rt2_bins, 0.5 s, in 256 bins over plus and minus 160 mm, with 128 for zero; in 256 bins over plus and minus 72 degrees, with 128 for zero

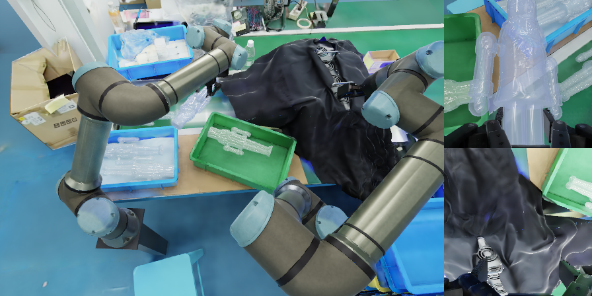R 375 -440 406, 45 3 -89, 0 100 3, 88. L 559 85 170, -37 28 -89, 51 86 6, 49. Camera -165 -13 1011, 48 0 -88, 3 -100 2

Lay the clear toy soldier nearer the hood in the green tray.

0 128 128 128 128 128 128 0 61 93 143 132 126 208 230
